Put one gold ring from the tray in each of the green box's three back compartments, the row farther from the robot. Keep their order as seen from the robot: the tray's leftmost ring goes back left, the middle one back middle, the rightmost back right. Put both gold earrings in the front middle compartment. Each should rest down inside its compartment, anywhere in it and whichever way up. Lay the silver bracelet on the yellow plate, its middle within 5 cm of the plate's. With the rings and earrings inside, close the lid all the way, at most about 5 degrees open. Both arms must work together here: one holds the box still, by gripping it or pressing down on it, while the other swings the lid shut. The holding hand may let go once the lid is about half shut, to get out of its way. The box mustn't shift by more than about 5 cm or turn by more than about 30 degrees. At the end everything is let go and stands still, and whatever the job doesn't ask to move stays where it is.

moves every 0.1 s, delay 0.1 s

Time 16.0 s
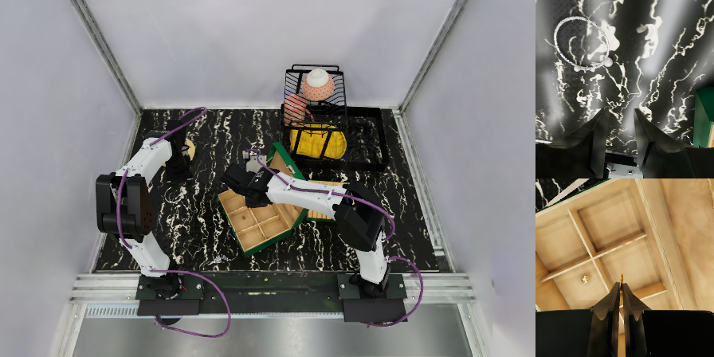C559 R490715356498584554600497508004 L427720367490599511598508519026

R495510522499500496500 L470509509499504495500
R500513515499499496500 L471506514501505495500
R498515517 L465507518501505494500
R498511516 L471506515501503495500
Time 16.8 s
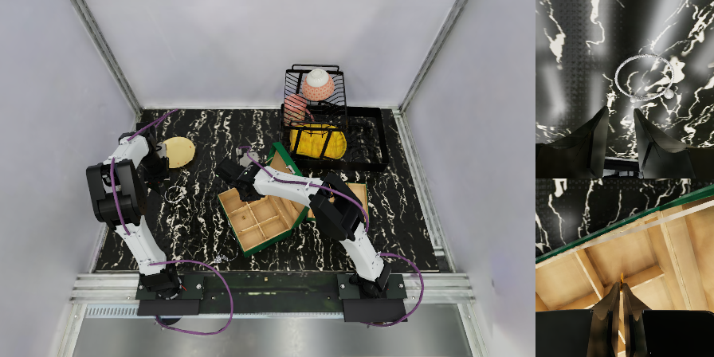C559 R486726364502585552599493508004 L407729371495600504599505516026

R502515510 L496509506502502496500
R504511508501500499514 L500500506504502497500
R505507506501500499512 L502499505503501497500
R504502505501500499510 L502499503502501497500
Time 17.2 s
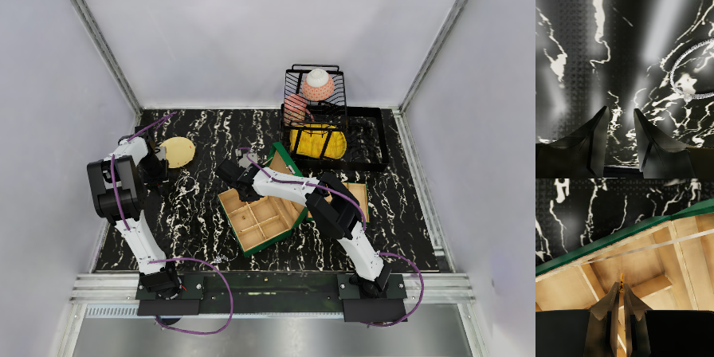C559 R485729366501585553599494508010 L405733372496600503599503515026

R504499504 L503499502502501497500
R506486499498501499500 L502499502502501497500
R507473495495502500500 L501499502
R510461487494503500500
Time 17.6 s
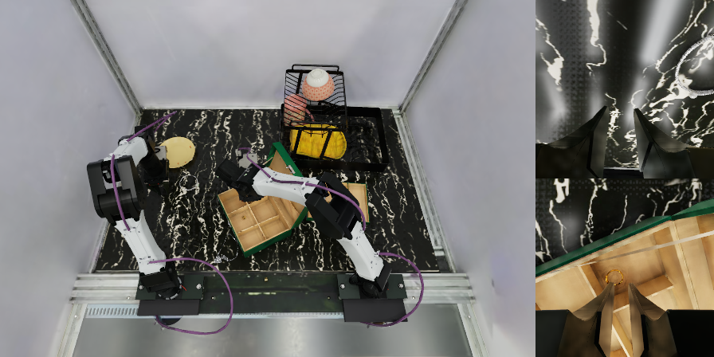C559 R486729365502586551599493508016 L406733372498600505599501514026

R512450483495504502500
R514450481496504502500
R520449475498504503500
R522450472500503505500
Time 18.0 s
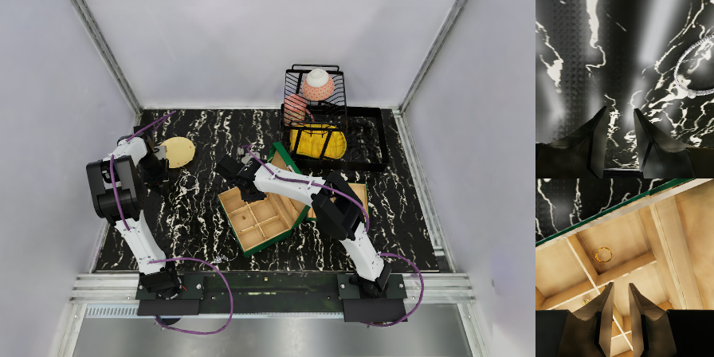C559 R489722361504589545599492507016 L406733372499600505599500514026

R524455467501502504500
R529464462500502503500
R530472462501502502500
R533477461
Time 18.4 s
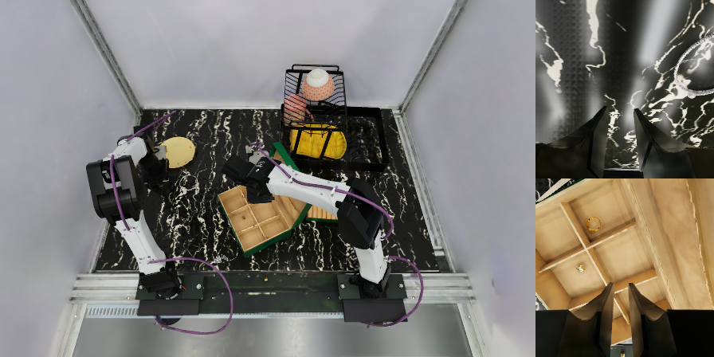C559 R495710352501589546600496505016 L406733372499600505599500514026

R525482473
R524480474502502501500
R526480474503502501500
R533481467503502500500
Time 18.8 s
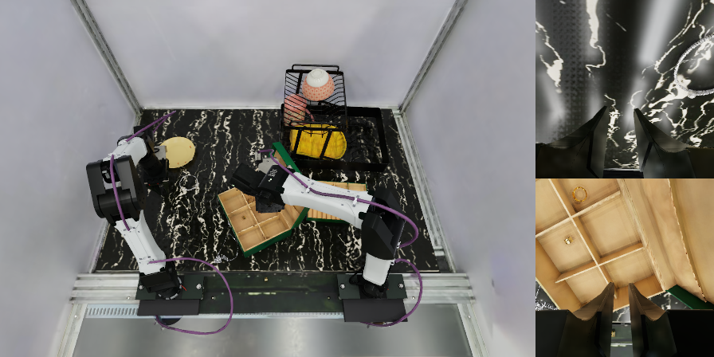C559 R501705342499589545600498505016 L406733372499600505599500514026

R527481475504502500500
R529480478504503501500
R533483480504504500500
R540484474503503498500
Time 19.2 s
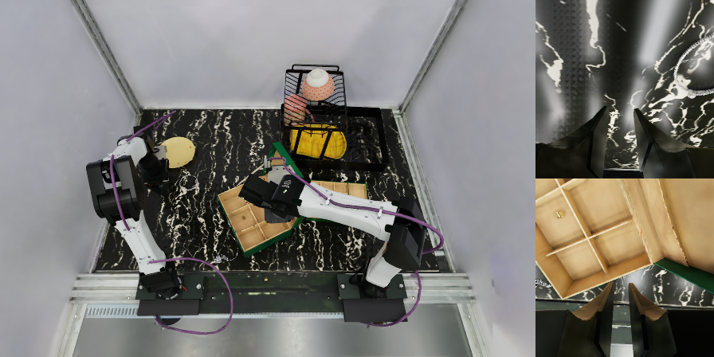C559 R507701333496589546600501506016 L406733372499600505599500514026

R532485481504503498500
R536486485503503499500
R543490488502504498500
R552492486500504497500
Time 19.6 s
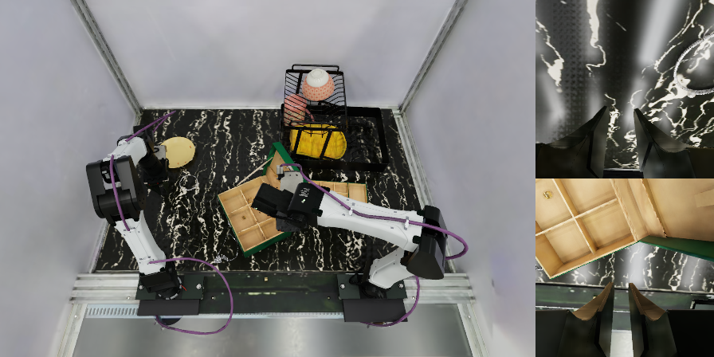C559 R514697326495589546600503506016 L406733373499600506599500514026

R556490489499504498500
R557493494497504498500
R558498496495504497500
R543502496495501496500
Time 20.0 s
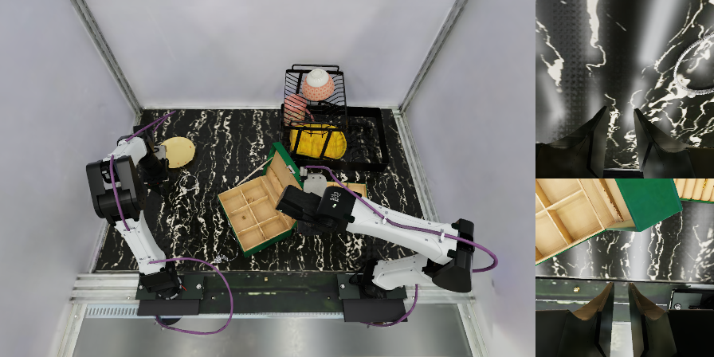C559 R528694323495589545600505501016 L406733373499600506599500514026

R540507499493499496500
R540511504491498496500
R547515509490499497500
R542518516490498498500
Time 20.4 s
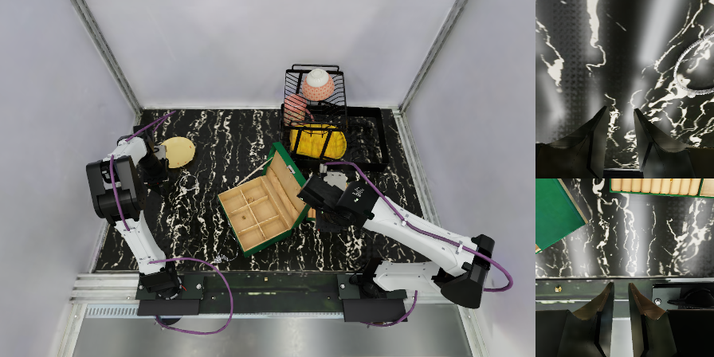C559 R540695325499592539600503496016 L406733373499600506599500514026

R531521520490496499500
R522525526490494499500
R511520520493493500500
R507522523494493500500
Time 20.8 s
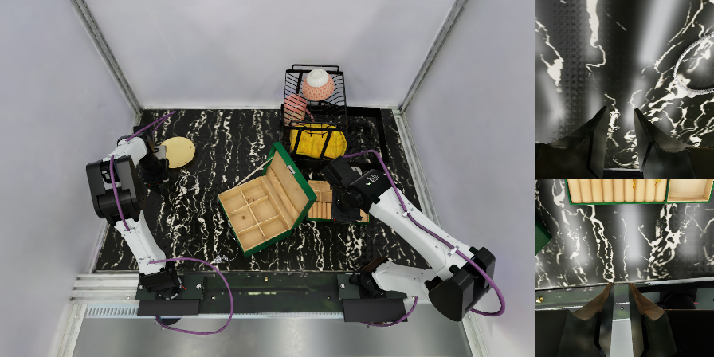C559 R552701331503596529600500490016 L406733372499600506599500514026

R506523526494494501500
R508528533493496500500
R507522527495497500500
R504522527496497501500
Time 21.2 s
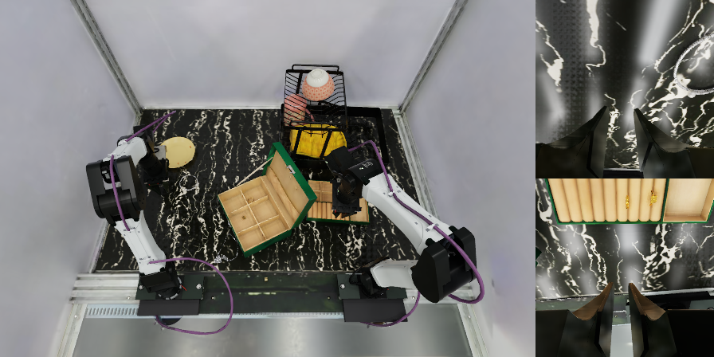C559 R555709339503598519600498491016 L406733372499600506599500514026

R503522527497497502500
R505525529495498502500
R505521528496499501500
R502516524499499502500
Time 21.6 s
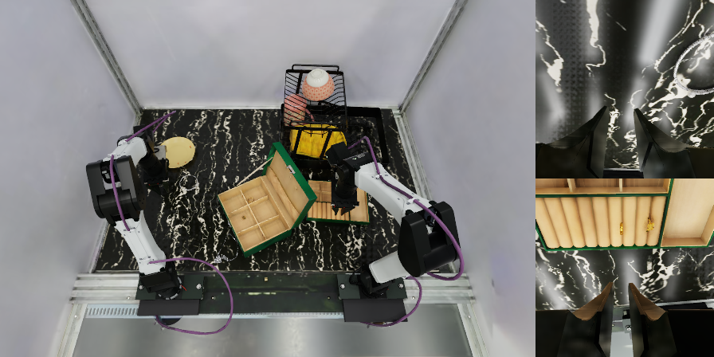C559 R557718344505599510600496492016 L406733372499600506599500514026

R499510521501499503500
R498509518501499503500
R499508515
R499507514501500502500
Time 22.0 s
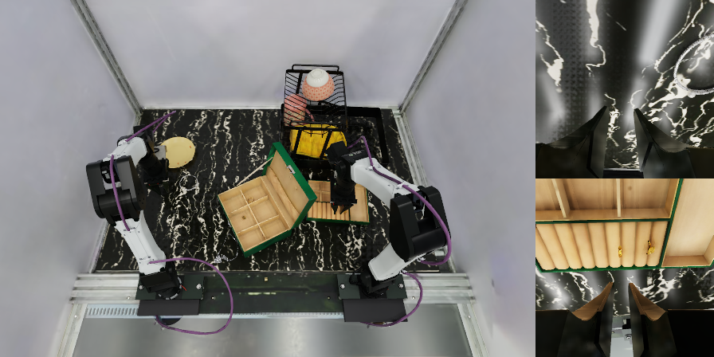C559 R557723348504600506600496491016 L406733372499600506599500514026

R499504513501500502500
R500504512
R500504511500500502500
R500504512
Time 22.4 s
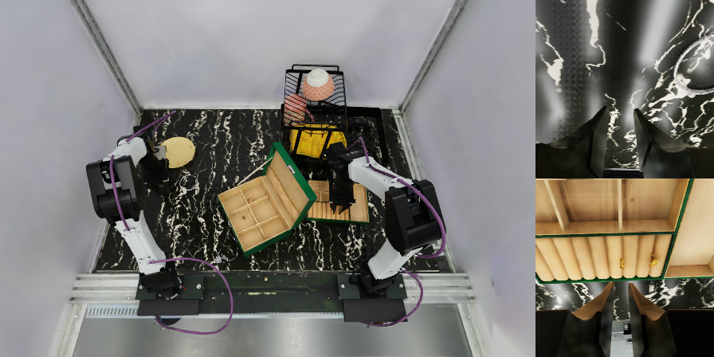C559 R557727349504600504600497491016 L406733372499600506599500514026

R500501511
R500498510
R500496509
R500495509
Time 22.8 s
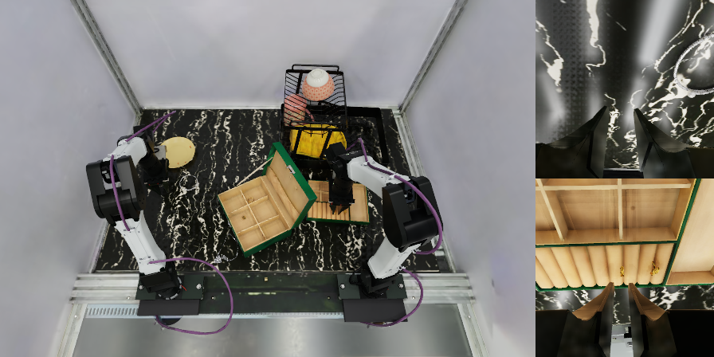C559 R557728350503600503600497491016 L406733372499600506599500514026

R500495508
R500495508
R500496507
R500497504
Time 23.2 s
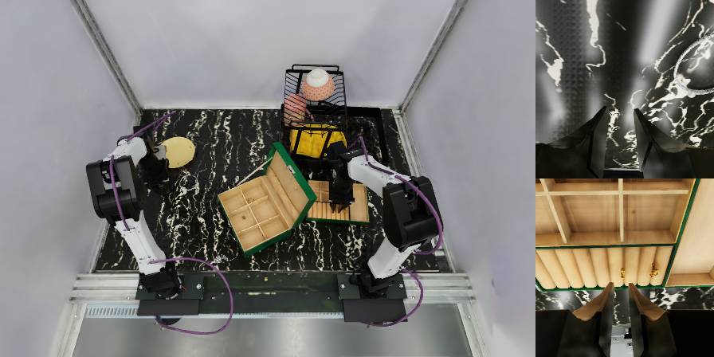C559 R557728351502600505600498491016 L406733372499600506599500514026

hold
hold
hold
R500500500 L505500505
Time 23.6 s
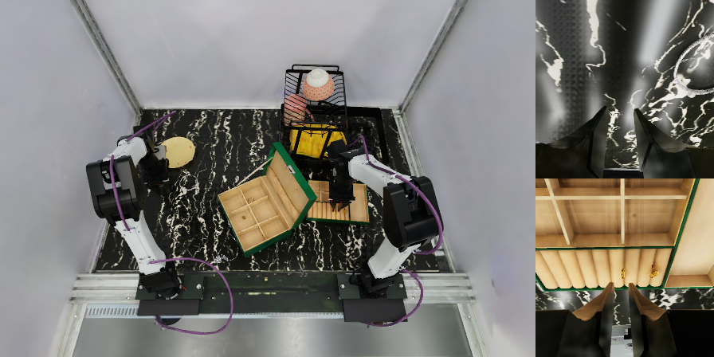C559 R557727352502600505600499491016 L406733372499600506599500514026

R500501500 L509499510
R501502500 L513498515
R501502500 L516498519
R501503500 L519499523
R500503500 L519502521
R500504500 L518504519497498500500
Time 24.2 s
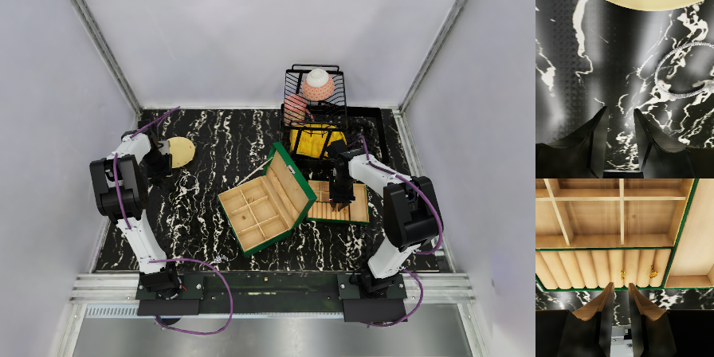C559 R557727352502600506600499491016 L410731377499600508599500514026

R501504499 L518503519497498500500
R501505499 L517502518497498500500
R501505499 L516502517
R501505498 L511506511
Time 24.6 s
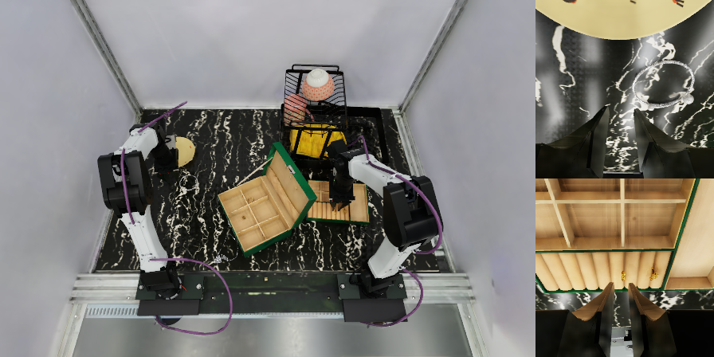C559 R557728353502600506600499491016 L414731382499600507599500514026

R501506498 L507509506
R501506497 L504514503
R502506497 L503518502
R502508496 L503520503
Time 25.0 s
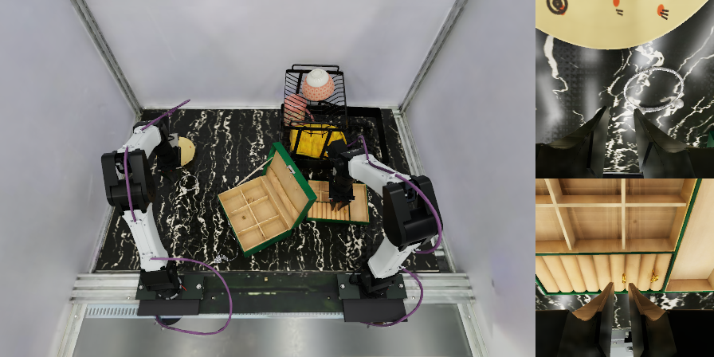C559 R557728353502600507600499491016 L416731384500600507599499515026

R502510496 L503521503
R502513495 L503522502
R502516494 L503523501
R502517492 L503522501
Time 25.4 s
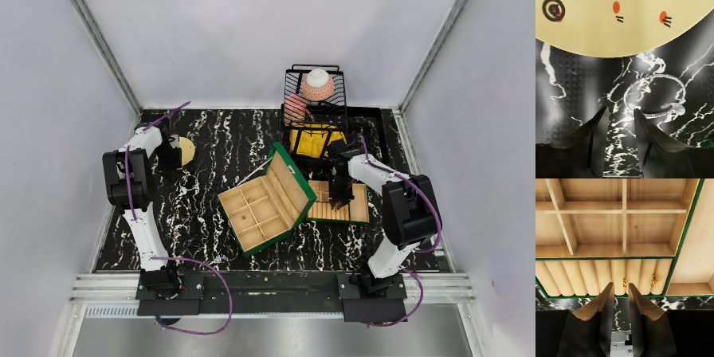C559 R557729354501600508600499491016 L416734385500600507599499515026

R503517490497500499500 L503522502
R503515489496500499500 L503519502
R503513490497500499500 L503517502
R503511490497500499494 L503515501499500501494
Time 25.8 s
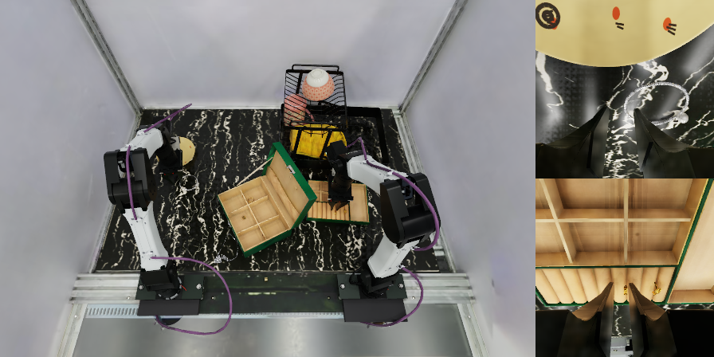C559 R557731355501600508600500491016 L416736385500600507599499515026

R503510490497500499494 L503514501498500501494
R503510490497501499492 L503513500498500501489
R502510489497500499495 L503512501498500500489
R503510489496500499495 L503510501499500500490
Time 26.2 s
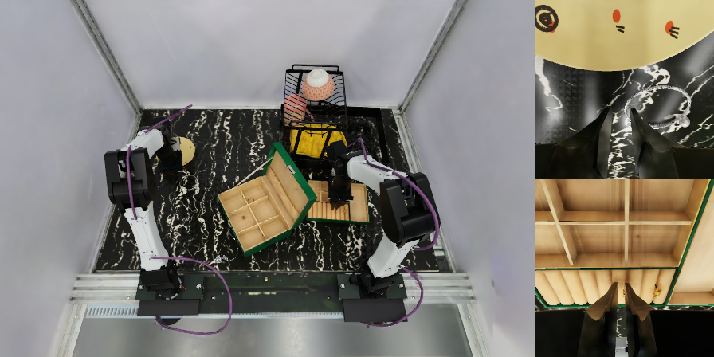C559 R557731355500600508600501492005 L416737385499600506599500515017

R504509488496501498500 L502508501499500500493
R504509489496501498500 L500507501499500500495
R504510489496501498500 L499507501499500500495
R504510489496501498500 L497507500
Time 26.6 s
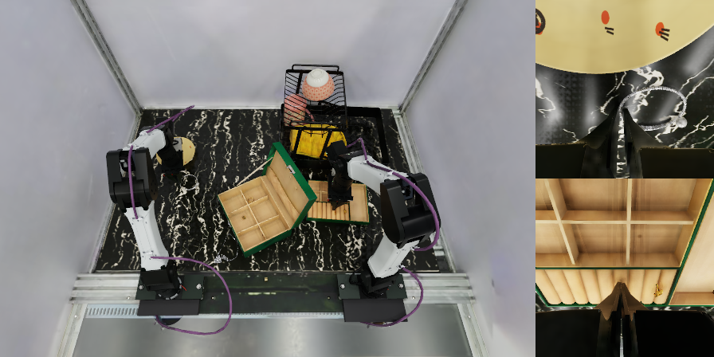C559 R557731355500600509600501492000 L418738385500600506599499515004

R504510489496501498500 L497507500
R504510489496501498500 L497507500
R504510489496501498500 L497507500499500501504
R504505489496501498500 L497503500
R504501489496501498500 L497499500
R503494488496501498500 L497492500
R503487489496501498500 L497486500
R503478489496501498500 L497476500
R503469491497501498500 L497468502
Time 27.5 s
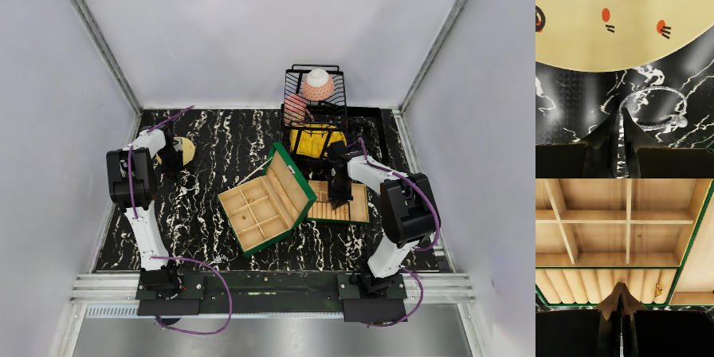C559 R557731354500600507600500492000 L417737384499600505599500515003

R501458497 L498459502
R500449502 L498453501
R501458501 L498461498
R502471498 L499469497
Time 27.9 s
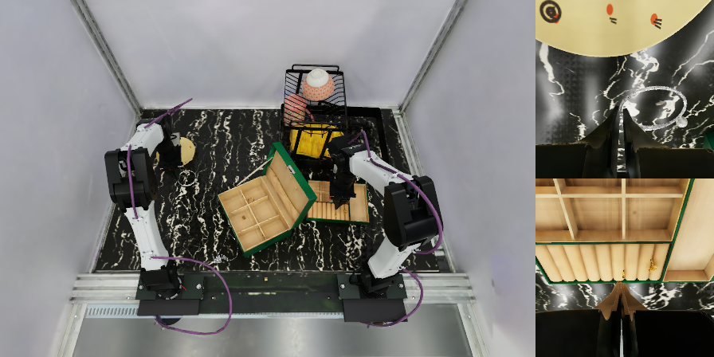C559 R557723353501600505600500492000 L417730386499600504599500515003

R502484495 L499477496
R502488495 L498479497
R501489498 L498479500
R501489501 L498479501503500500500
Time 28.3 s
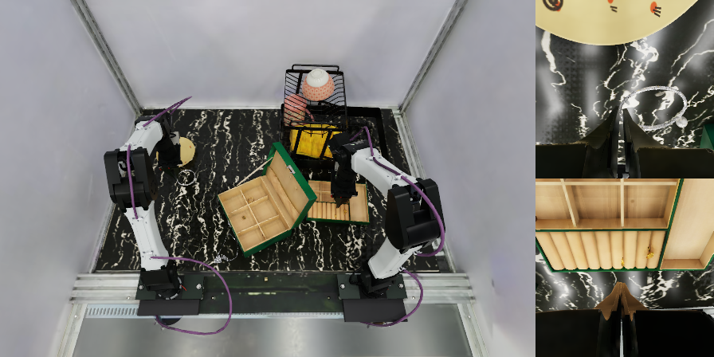C559 R557720352501600503600499492000 L417729384499600502599500515003

R500490503 L498480502504500500500
R500494503 L498485503504500500500
R501499502 L498493502
R502502501 L499500500
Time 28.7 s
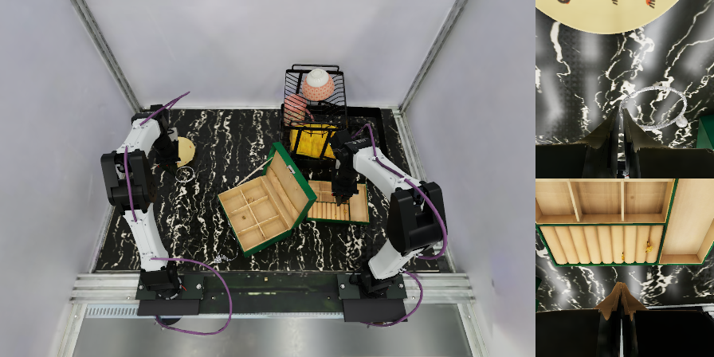C559 R557717352501600505600500491000 L417723385499600506599500515003

R501502500 L500504500
L500505500
L500505500
L500505500
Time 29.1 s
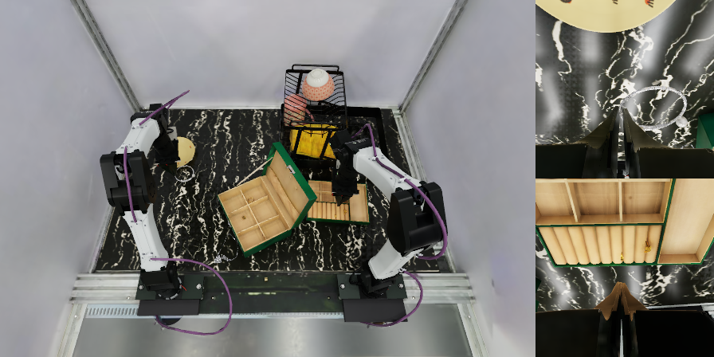C559 R558717352501600505600499491000 L417722385499600506599500515003

L501504500
L501504500
L500504500
L500504500
L500504500
L500504500
L500504500
L499503500
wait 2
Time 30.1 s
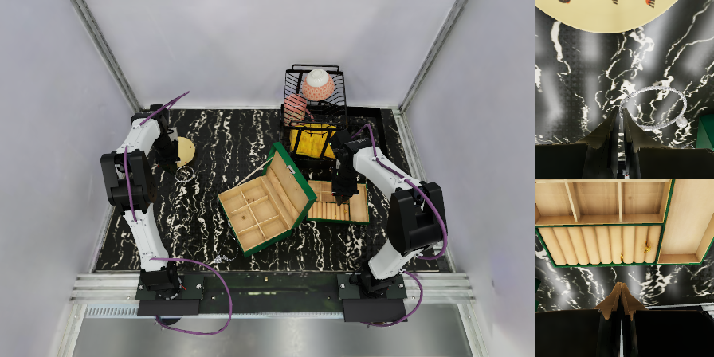C559 R558717352502600505600499491000 L417723385499600505599500515003

hold
R500508497499500500515
R500514495499500500515
R500520491499500500513
R499522490
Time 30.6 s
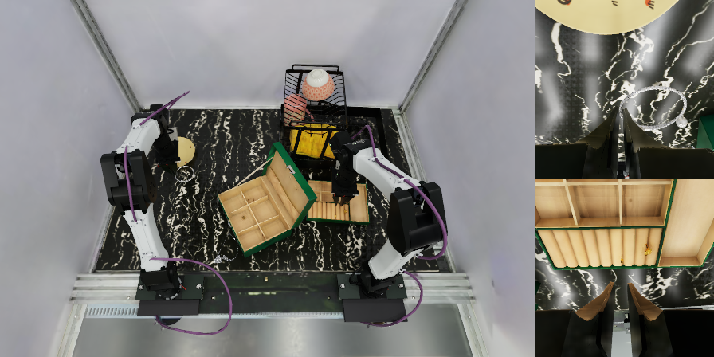C559 R558719352502600506600499490014 L417723385499600506599500515003

R498521491
R497519494
R497516496
R498512498
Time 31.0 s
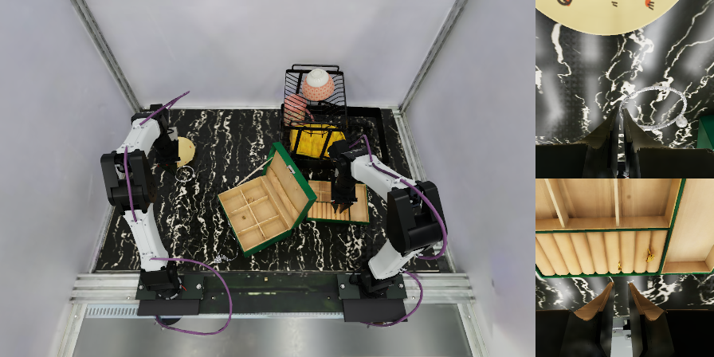C559 R558725349502600504600498490015 L417723385499600506599500515003

R498511500
R498511500
R499512498
R499512497
